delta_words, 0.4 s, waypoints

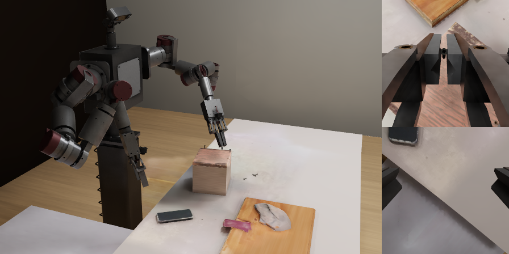R -172 709 1350, 27 96 -11, 33 -20 -92, 82. L 136 695 1700, 25 79 -56, -88 -5 -47, 5. Camera 912, 0 34 94, 100 0 0

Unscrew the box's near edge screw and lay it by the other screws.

R right 0 tipaway 0 L right 100 down 30 near 10 tipnear 11 ccw 9 tipright 4 close 5
